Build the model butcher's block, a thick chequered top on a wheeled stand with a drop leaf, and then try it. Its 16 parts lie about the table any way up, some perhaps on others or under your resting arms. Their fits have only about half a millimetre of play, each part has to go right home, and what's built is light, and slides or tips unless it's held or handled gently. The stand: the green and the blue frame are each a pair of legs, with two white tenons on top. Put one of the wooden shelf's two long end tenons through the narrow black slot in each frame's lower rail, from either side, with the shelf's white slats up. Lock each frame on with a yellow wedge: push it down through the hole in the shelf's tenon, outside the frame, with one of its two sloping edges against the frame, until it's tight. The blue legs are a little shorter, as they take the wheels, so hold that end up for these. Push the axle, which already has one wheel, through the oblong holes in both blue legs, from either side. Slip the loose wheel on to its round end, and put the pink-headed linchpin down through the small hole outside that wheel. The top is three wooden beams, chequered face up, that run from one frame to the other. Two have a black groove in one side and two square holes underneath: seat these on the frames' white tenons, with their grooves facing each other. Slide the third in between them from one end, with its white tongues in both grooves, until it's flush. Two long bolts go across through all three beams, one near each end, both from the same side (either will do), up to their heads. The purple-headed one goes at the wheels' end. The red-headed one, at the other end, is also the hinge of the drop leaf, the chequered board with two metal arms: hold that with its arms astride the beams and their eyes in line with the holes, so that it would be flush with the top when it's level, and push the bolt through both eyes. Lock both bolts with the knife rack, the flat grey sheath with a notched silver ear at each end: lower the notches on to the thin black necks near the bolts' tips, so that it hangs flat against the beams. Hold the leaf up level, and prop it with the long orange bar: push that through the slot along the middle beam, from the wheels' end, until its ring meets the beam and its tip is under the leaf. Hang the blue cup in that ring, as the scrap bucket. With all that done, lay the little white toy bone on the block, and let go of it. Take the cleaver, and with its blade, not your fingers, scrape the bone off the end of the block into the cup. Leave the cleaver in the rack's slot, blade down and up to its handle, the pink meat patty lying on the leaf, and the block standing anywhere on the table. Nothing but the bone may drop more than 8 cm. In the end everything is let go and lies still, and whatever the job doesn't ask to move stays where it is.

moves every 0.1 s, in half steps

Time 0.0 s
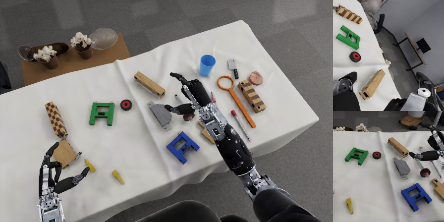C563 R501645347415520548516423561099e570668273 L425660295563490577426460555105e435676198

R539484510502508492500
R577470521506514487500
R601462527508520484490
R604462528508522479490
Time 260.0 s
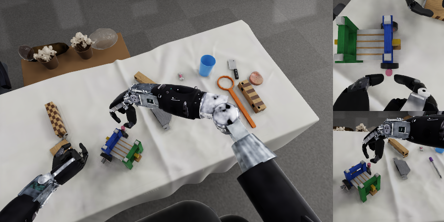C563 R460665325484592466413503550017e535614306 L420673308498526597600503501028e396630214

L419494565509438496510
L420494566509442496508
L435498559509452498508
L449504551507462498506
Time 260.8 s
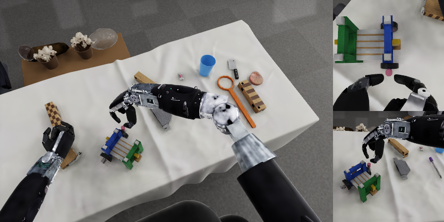C563 R460665325484592466413503550017e535614306 L398676326450519584586499551038e404639228

hold
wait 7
L499504504
L496508507
L496510509
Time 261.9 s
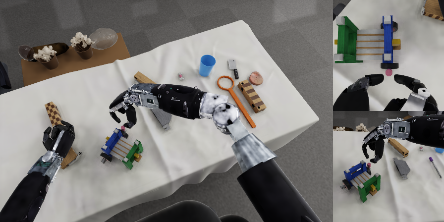C563 R460665325484592466413503550017e535614306 L397676327450518585586499551038e404640229

L496508507
L498506506
L497506505
L497508505
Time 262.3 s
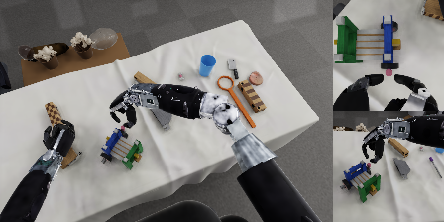C563 R460665325484592466413503550017e535614306 L397678329450518585586499551038e405641231

L497508505
L497506505
L499502504
L499504504
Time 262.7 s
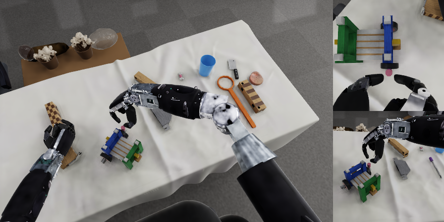C563 R460665325484592466413503550017e535614306 L396679330450518585586499551038e407642232

L497506505
L497506505
L497506505
L497506503
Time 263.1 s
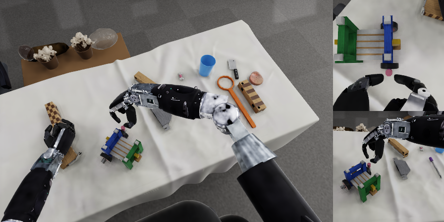C563 R460665325484592466413503550017e535614306 L396680331450518585586499551038e408642233

L498504501501500498496
L498502501
L498502501500500500492
L499500502500500500493
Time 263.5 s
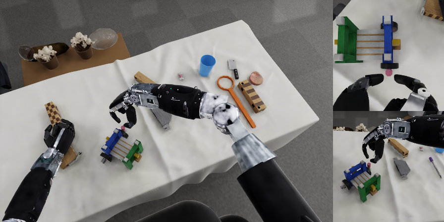C563 R460665325484592466413503550017e535614306 L395681331450518585586499551035e408643234

L499500502500500500467
L500500500500500500470
L500500500500500500477
L500502500500500500477
L498502499500500500477
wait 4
L501486498
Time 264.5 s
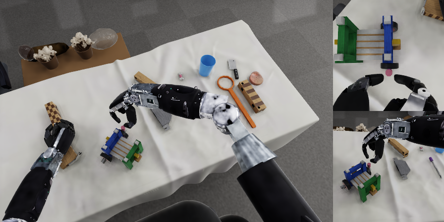C563 R460665325484592466413503550017e535614306 L395680331450518585586499551029e408643234

L501470498
L502450492
L503438488
L500460492
